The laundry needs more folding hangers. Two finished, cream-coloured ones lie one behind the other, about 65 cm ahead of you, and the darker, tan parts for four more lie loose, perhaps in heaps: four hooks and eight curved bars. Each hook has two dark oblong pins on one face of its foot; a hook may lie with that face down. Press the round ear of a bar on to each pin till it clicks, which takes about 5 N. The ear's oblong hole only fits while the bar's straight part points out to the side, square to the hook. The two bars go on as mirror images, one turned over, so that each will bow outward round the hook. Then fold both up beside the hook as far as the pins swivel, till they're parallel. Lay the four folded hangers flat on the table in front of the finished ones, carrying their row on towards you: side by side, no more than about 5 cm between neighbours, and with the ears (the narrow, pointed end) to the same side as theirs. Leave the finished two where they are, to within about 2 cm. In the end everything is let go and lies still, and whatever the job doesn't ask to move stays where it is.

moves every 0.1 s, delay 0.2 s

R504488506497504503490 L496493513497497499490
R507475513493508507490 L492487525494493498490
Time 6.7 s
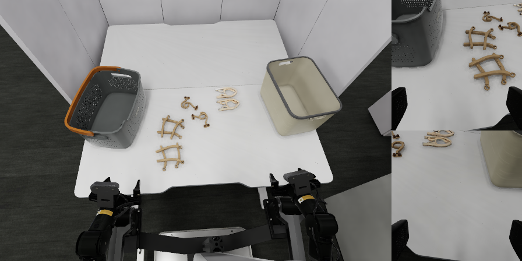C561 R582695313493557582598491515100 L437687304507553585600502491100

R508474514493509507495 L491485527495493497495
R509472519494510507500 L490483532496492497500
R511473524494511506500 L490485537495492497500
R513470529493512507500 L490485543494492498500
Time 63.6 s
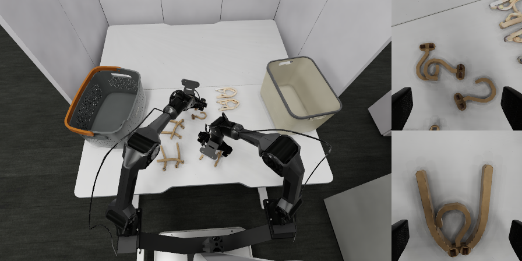C561 R521736353496600500415497552099 L497716410515582556596501472089

R502504503499497497500
R501503502
R500503501
R500503500
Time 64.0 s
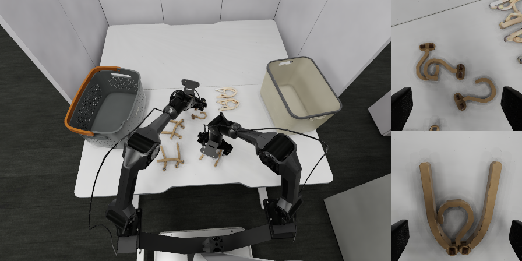C561 R522737354500600499412500547099 L497716410515582556596501472089

R500503500
hold
hold
hold
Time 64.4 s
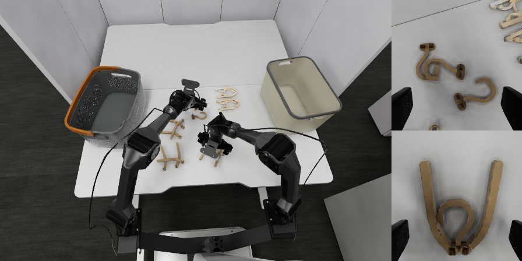C561 R522738354501600499412501547099 L497716410515582556596501472089

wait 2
R500512500501500501500
R499524501503500502500
R499529500503500502500
R499528501503500501500
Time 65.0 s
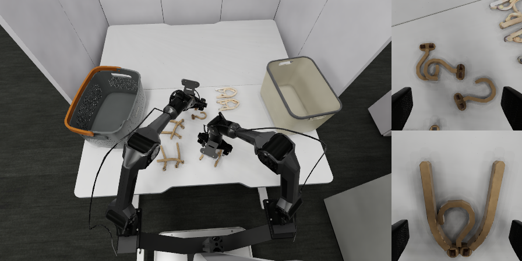C561 R522739354501600499412502547099 L497716410515582556596501472089

R500519501
R501512501
R501507500
R501504500
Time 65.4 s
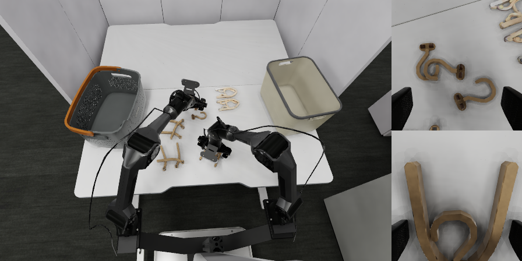C561 R522747355500600501411499546099 L497716410515582556596501472089

R501503499
R501503499
R501503499
R501503499
R501502499500501500460
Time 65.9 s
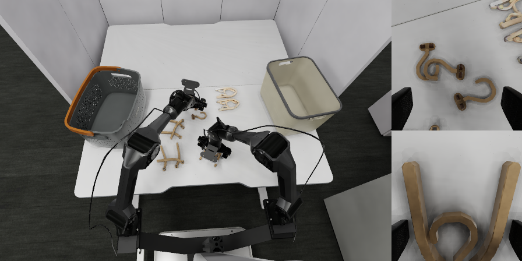C561 R522747355500600501411499546099 L497716410515582556596501472089

R500501500500500501460
R500501500500500500473
R500500500500500500492
R500500500500500500492
